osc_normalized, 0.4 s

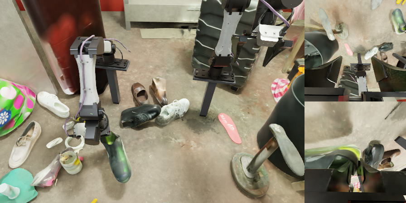R 350 -198 167, -19 -14 -97, -87 -44 24, 21. L 278 327 619, 48 -1 -88, 0 -100 0, 87. Camera 866 121 1019, -66 -12 -74, -19 98 0

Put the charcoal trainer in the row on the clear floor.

[0.067, 0.020, -0.078, -0.214, -0.077, -0.277, 1.00, 0.000, 0.000, 0.000, 0.000, 0.000, 0.000, -1.00]
